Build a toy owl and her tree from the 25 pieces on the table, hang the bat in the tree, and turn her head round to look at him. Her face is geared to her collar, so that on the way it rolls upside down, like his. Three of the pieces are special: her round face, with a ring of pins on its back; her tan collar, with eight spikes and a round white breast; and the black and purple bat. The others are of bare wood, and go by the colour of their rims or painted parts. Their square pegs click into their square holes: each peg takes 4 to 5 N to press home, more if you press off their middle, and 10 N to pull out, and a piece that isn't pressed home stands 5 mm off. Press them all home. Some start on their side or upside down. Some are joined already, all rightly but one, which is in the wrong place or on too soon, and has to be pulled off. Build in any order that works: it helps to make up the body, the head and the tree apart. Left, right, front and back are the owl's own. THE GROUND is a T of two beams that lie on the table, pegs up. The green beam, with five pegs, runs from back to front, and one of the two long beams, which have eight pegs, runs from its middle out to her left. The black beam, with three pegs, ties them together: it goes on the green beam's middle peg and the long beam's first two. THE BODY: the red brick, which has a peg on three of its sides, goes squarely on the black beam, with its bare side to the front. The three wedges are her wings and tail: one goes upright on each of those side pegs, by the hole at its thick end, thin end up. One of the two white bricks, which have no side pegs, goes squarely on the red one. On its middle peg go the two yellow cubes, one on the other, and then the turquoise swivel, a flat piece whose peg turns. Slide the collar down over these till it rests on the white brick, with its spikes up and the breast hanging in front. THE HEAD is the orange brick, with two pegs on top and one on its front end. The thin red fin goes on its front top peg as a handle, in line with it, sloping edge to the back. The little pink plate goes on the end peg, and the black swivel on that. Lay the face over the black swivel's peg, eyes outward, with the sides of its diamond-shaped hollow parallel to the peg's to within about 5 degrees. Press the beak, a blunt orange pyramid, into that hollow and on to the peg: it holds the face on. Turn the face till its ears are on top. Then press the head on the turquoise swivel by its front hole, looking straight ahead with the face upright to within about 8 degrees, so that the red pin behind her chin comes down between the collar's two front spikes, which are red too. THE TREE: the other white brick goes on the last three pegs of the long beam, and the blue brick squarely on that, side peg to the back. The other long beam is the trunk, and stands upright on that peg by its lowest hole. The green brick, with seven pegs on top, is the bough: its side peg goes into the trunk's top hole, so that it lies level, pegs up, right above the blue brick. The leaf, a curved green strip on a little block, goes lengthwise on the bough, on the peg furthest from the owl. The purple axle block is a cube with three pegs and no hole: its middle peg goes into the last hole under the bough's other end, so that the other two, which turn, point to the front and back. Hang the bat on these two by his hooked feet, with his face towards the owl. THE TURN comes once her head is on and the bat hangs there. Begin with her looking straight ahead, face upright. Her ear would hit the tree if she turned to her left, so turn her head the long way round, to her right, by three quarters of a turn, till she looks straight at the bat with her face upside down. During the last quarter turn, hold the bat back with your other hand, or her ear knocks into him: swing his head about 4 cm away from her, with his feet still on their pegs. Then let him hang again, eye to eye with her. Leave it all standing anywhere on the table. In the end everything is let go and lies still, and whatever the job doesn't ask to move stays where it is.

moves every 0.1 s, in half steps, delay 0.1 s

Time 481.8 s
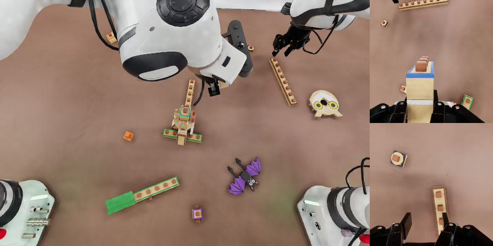C568 R607677408493600499599507512053e615548305 L523629341529592528520522405032e396538283

R520540523501484487500
R514526513499488493500
R511518510501490494500
R510512507500490496500
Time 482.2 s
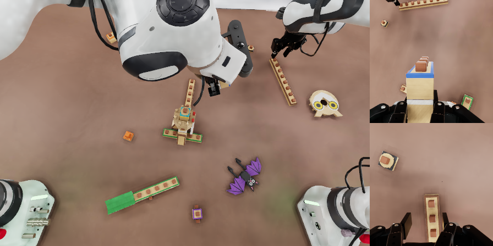C568 R609682410498600500599502517053e613552308 L523629341529592527521522405032e396538283

R510510507500490496500
R509510504500492496500
R509510504500492496500
R509510504500492496500
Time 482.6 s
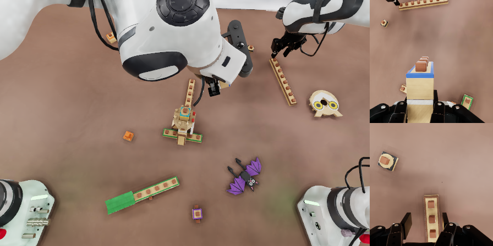C568 R610682411498600500598502517053e613553308 L523629341529592527521522405032e396538283

R507510503500492496500
R505508504500494496500
R500506504
hold
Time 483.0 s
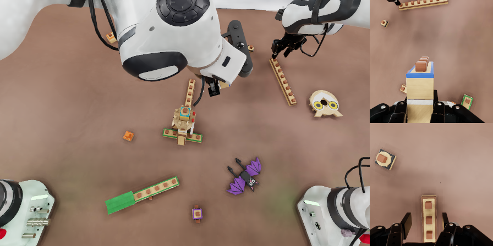C568 R611683411500600500598500521053e612553309 L523629341529592527521522405032e396538283

hold
hold
R503496499
R504498497
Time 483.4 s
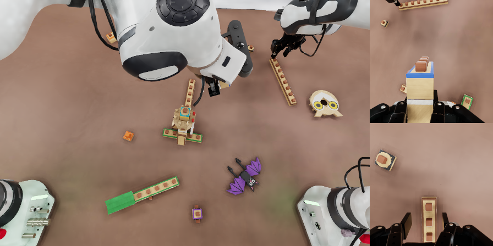C568 R610684411501600500598499521053e611554309 L523629341529592527521522405032e396538283

R502498496
R499498497
R499498497
R499498497
R499498497
R499498497
R499498497
R499498497
R499498497
R499498497
R499498497
R499498497
R500512496
R502526496
R502542496
R501556498
R501562503
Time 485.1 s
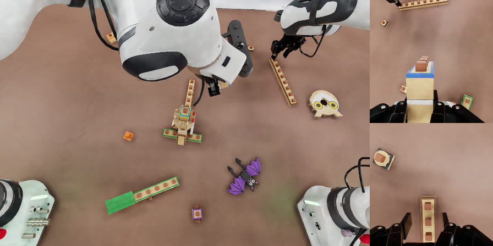C568 R611685411501600500598499521053e611555310 L523629341529592527521522405032e396538283

R500562504
R499552506
R498544508
R498532510
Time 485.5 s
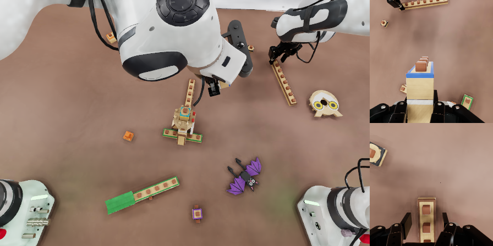C568 R611692410502600499598498521053e611557312 L523629341529592527520522405032e396538283

R498524510
R497516512
R497514512
R495512511
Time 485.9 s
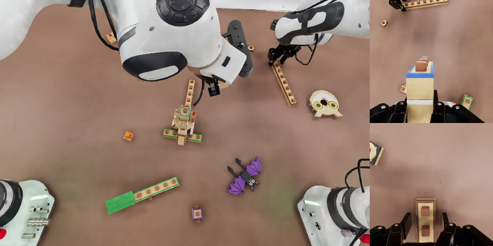C568 R612694410502600499598498521053e611559313 L523629341529592527520522405032e396538283

R495512511
R496512509
R497510507
R497506507
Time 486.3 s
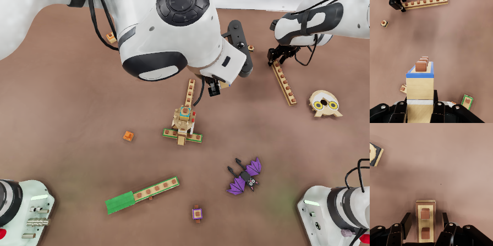C568 R611695410501600500598499521053e611559314 L523629341529592527520522405032e396538283

R497502505
R496498503
hold
R499498497499502502460
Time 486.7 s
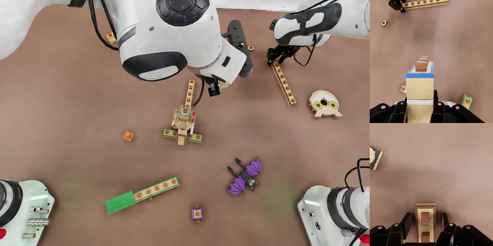C568 R611696412501600500598499521053e611560314 L523629341529592527520522405032e396538283

R500498496499502502460
R502498496498500499460
R502498496498500499465
R500498496498500499468
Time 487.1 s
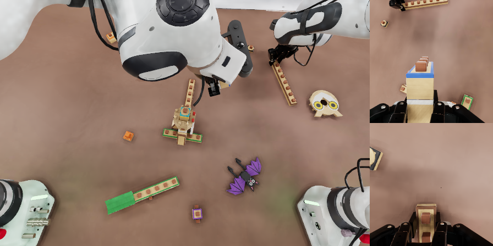C568 R611696412500600501598500520032e611560314 L523629341529592527520522405032e396538283

R500498496498500499468
R500498496498500499468
R500498496
hold
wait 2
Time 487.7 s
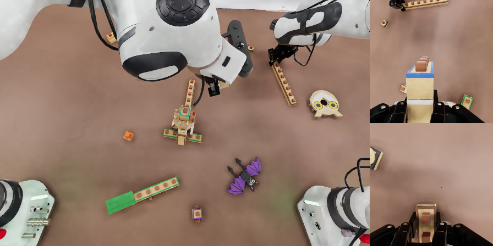C568 R611696411500600500598500520032e611560314 L523629341529592527520522405032e396538283

hold
hold
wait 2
R503494499 L500502500504504502490
R503490499 L498504499509508504490
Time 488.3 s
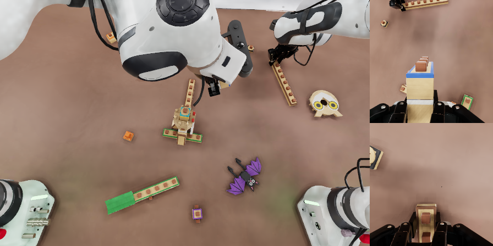C568 R611696411500600500598500521032e611560314 L523629341529592527520522405032e396538283

R503478499 L498510499520518509490
R502466501 L496514498533526515490
R499450497 L496518498546538524490
R496438494498498499490 L496520498554546532490
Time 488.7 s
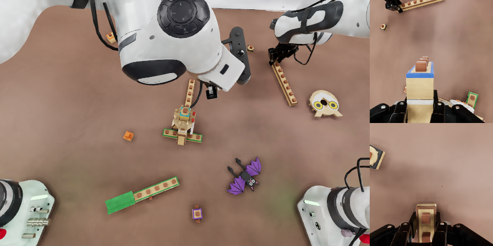C568 R610694411500600499598501521032e611559314 L522631341528591532510530405032e396538282

R481426480493490501490 L496518503554546535490
R465420466488484503490 L494514508554544536490
R439414447481474509490 L495506515545534530490
R418410435476466513490 L499500522537526524490
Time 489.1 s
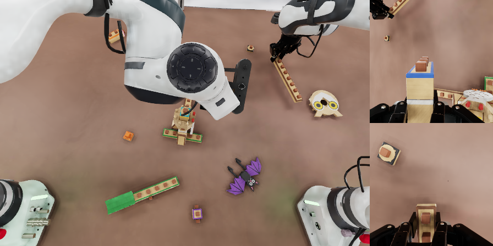C568 R607685408498600494597503525032e612555310 L522635339524585547483551416032e398538280

R404406426472460518490 L502494528525514516490
R400406422471458519490 L503490530519508511490
R397406423471458524490 L506488529514504507490
R395410422472458527490 L509488528512502503490
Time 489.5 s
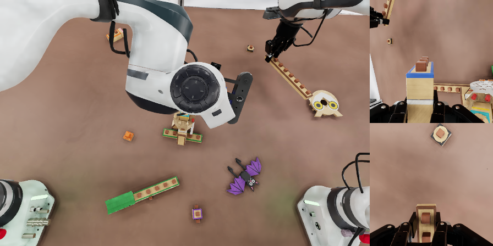C568 R592671396493597477590516541032e612550305 L521635339522582552471556423032e399538280

R394412424472460531490 L510488525512500503490
R392412425472462536490 L511488523510500502490
R391412426473464538490 L512488521510500502490
R390410428472464540490 L512488521510500502490
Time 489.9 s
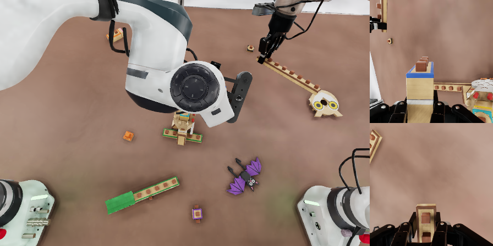C568 R576657383487591460576535555032e612547303 L521635340522582553471557423032e399538280

R388410427474466541490 L511490519508500502490
R387410429473466543490 L510498511
R387412429474468545490 L509504504
R387412431474470545490 L508510502
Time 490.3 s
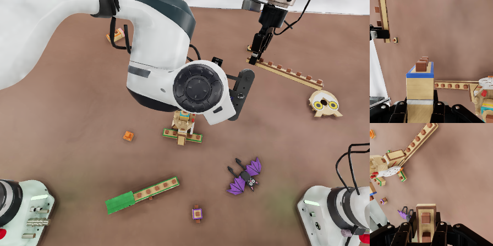C568 R560643369481580444556556561032e611547302 L521632342521580556469560426032e399538279

R389420435476474546490 L506510501
R393428436477476544490 L504508500
R406452442479480539490
R419472446482486534490
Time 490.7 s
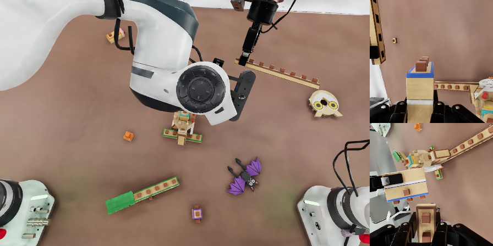C568 R545630357475568431534573560032e610547302 L522634343521580556469559426032e400539280

R440496458489492524490 L498496499
R456514466492496516490 L498496499
R472520476495500511490 L498496499
R477522483496504509490 L496496498
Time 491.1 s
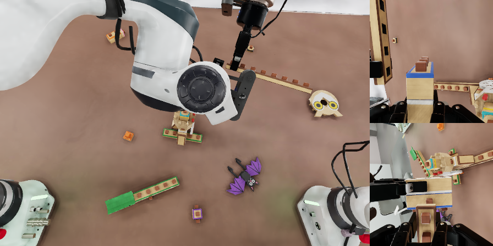C568 R537627349474562426522579557032e609548302 L522634343521580556470559425032e401539280

R480520491498506508490 L496498498
R482518496501506507490 L496498498
R485514499502506505490 L496498498
R484510501502506505490 L496498498
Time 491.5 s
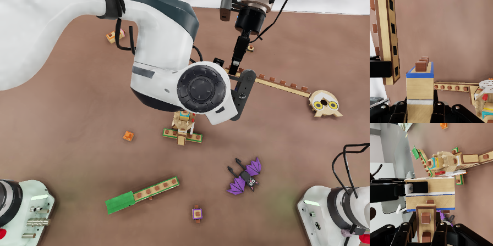C568 R536629347474560424521580556032e608548302 L522634343521580556470559425032e401539280

R484508501502506505490 L496498498
R483508503502506505490 L496498498
R483508503502506505490 L496498498
R488508501502504505490 L496498498
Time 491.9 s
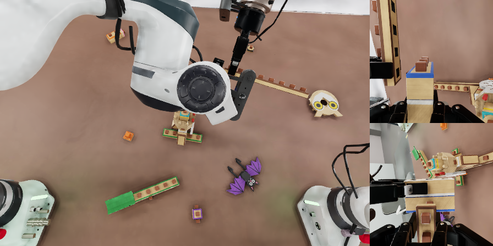C568 R535629347473560425521580556032e608548302 L522634343521580556470559425032e401539280

R494504499 L496498498
L496498498
L496498498
R503496499
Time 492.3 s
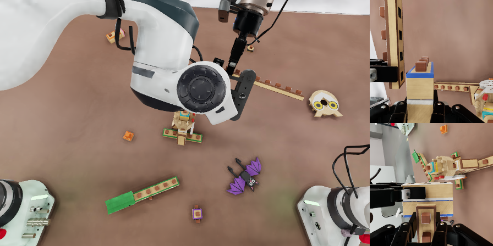C568 R534630347471560425520580556032e608548302 L522634343521580556470560425032e401539280

R502496501
hold
hold
hold
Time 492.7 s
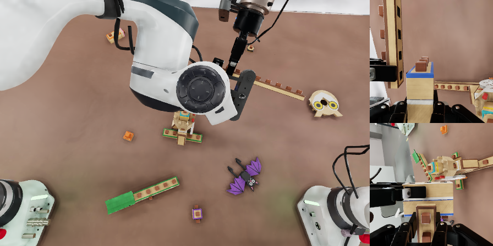C568 R534630347470560426520580556032e609547301 L522634343521580556470560426032e400539280

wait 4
R497502496
R496504494500498500490
R495506491
R495508491
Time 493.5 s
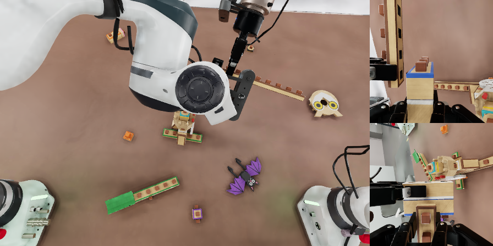C568 R534630347471560425520580556032e609547301 L522634343521580556470560426032e400538280

R496508494
R498506495
R499504497
hold
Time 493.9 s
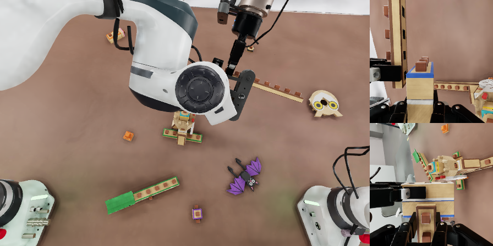C568 R533631346471559425519580556032e608547301 L522634343521580556470560426032e400538280

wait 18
R501502498
R502502496
R500504496
R500504496
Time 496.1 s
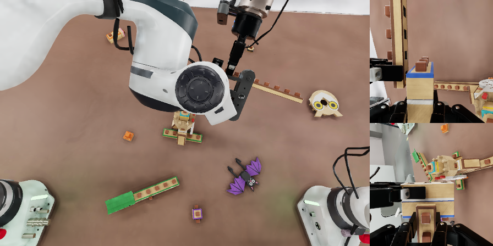C568 R533631345471560425520580556032e608547301 L522634343521580556470560426032e400538280

R498506495
R497506492
R497506492
R498506490
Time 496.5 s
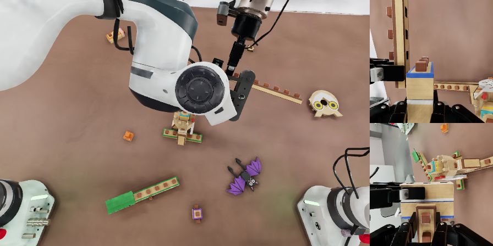C568 R533632345471560425520580557032e608547301 L522634342521580556470560426032e400538280

R499504493
R500502496
hold
hold
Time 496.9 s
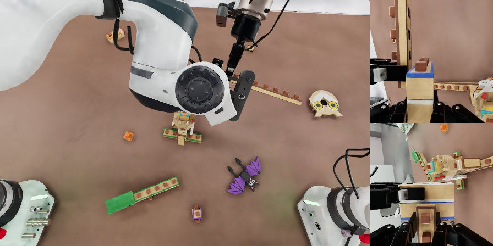C568 R533632344471560425520580557032e608546300 L522634342521580556470560426032e400538280

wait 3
R499504493 L501496507
R497508488498498499490 L503492512501500498490
R495510482 L503486517504498497490
R492514479496498498490 L504482524
R492516474 L504478529
R491516472495496497490 L504474533504498495490
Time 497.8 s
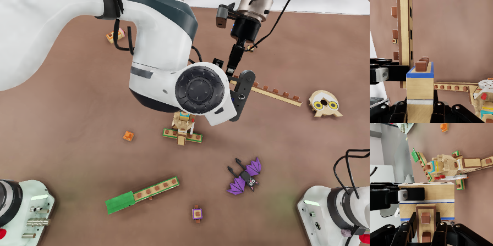C568 R533633343471560425520580557032e608546300 L522634342521580556470560426032e400538280

R492516470495496497490 L507470537506498496490
R491518467495494497490 L507466541507496494490
R490520464495494497490 L507462545507496494490
R490522460493494497490 L507460550507496494490
R489524457493494497490 L508458553508496493490
R488526455493492497490 L509454555510496494490
R486526454493492497490 L510452558510496494490
R486526454493492497490 L509450560510496494490
R486524454493492497490 L511450561510496494490
R488524455493492497490 L511450561510496494490
R488524455493492497490 L511450561510496494490
R488524455493492497490 L511448561510496494490
R488524455493492497490 L511448561510496494490
R488524455493492497490 L511448561510496494490
R488524455493492497490 L511448561510496494490
R488524455493492497490 L511448561510496494490
R491518467495494497490 L508464544507496494490
R494512475496496498490 L506474529504498495490
R496510480 L504480524
R497506488498498499490 L504488515503498499490
R499502493 L503494508501500498490
R501500498500500500490 L501498503
R500500500 L501500503500500500490
R501498503 L499504497
R501496507 L499508493499500502490
R502496510502502501490 L498512490
R503496512 L498516486496500503490
R506494516 L495522482
R506494516 L495522482
R505494518 L495520482
R505494518 L495520482
R505494518 L495520482
R505494518 L495520482
R505494518 L495520482
R505494518 L495520482
R505494518 L495520482
R504496511 L497514488
R502498505 L499508493499500502490
R501498503 L500504496
R501500498500500500490 L502500501500500500490
R500500500500500500515 L502500501
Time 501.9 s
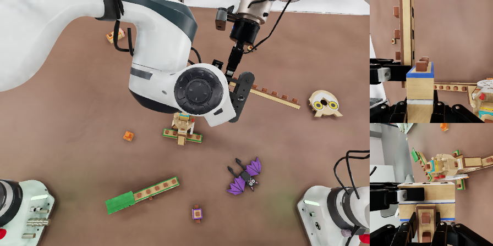C568 R533634343471560425520580556032e608546300 L522635342521581555470559425032e400538280

R500500500500500500515
R500500500500500500515
R500500500500500500509
L504496502
